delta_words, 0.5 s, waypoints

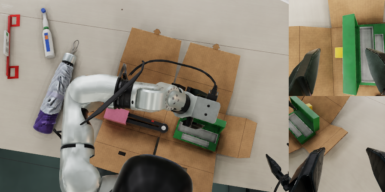R 321 795 39, -36 58 73, 90 0 44, 56. L 155 842 142, 65 75 -9, -31 16 -94, 60. Camera 922, 0 98 22, 100 0 0

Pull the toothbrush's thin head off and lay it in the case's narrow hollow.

R left 1 tipright 1 open 1 L right 7 down 20 away 22 tipnear 3 cw 1 tipleft 1 open 1
